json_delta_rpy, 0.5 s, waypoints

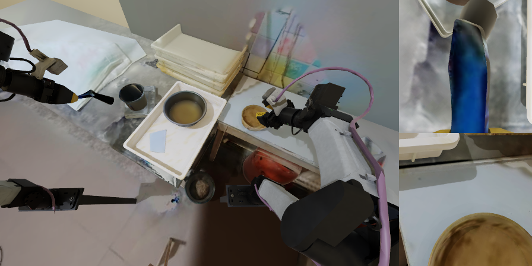R 297 -438 179, 70 38 -61, 65 -69 32, 44. L 300 243 256, 36 -34 -87, -43 -89 17, 17. Camera -24 -175 609, 46 -2 -89, -2 -100 1

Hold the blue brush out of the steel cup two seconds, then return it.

{"right": {"position": {"x": 0.1, "y": 0.8, "z": 0.9}, "rotation": {"roll": -0.2, "pitch": -0.3, "yaw": 0.0}, "grip": 0.46}, "left": {"position": {"x": 79.4, "y": -31.5, "z": -10.0}, "rotation": {"roll": -3.0, "pitch": -6.1, "yaw": 0.2}, "grip": 0.00}}
